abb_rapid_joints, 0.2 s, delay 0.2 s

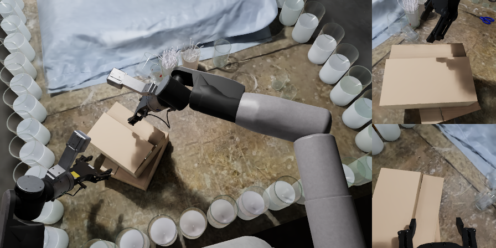R joints 93 12 -101 -65 102 49 -6, 574 82 215, 35 39 -85, 75 -66 0, 69. L joints -12 55 9 -108 -16 53 -58, 443 239 174, 38 -49 -79, -79 -62 0, 70. Camera 119 56 1093, 38 -11 -92, -29 -96 0
T_ROB_R: MoveAbsJ [93.2,12.4,-101.0,-64.9,101.6,49.4,-5.5], vmax, fine, tool0;
T_ROB_R: g_MoveTo 69.4;
T_ROB_L: MoveAbsJ [-11.9,55.5,9.0,-108.2,-16.1,53.0,-58.0], vmax, fine, tool0;
T_ROB_L: g_MoveTo 69.6;

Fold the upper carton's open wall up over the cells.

Stop;
